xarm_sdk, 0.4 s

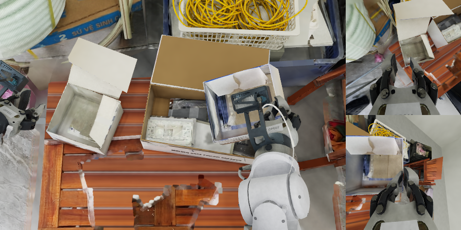R 441 -168 276, 87 -16 -47, 11 -86 50, 1. L 446 359 201, 64 -38 -67, -50 -87 0, 34. Camera 127 33 1111, 32 2 -95, 5 -100 0
right.set_servo_cartesian([441.0, -167.8, 276.0, 133.6, -46.8, 45.0])
right.set_gripper_position(10)
left.set_servo_cartesian([445.7, 358.9, 201.4, 179.6, -48.3, -29.8])
left.set_gripper_position(230)

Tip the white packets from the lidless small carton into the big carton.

right.set_servo_cartesian([355.0, -146.4, 201.8, 160.0, -59.9, 27.5])
right.set_gripper_position(0)
left.set_servo_cartesian([446.0, 358.8, 201.7, 179.7, -48.2, -29.8])
left.set_gripper_position(229)
